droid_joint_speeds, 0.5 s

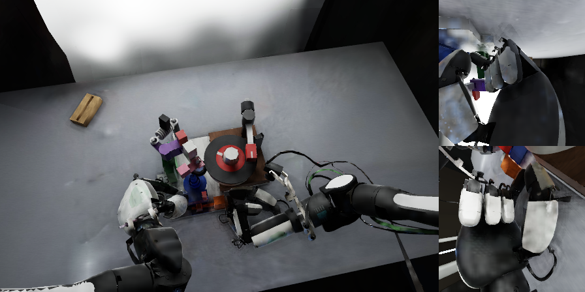R joints -60 -81 86 -73 64 -122, 384 -32 27, 60 47 -65, 64 -77 2, 0, tips 43 85 64, 44 60 68, 27 74 4, 40 74 -9, 51 73 -27. L joints 44 -85 54 -95 -88 72, 412 78 26, 66 -70 -28, 66 72 -23, 0, tips 36 -84 64, 34 -58 66, 12 -75 5, 24 -77 -10, 38 -77 -26. Camera 224 18 640, 42 -7 -90, -16 -99 0

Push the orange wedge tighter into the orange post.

[-0.02, 0.06, 0.00, -0.03, 0.01, 0.01, 1.00, 0.000, 0.000, 0.000, 0.000, 0.000, 0.000, 0.000, 0.000, 0.000, 0.000, 0.000, 0.000, 0.000, 0.000, 0.000, 0.01, 0.03, 0.02, -0.03, -0.04, 0.01, 1.00, 0.000, 0.000, 0.000, 0.000, 0.000, 0.000, 0.000, 0.000, 0.000, 0.000, 0.000, 0.000, 0.000, 0.000, 0.000]
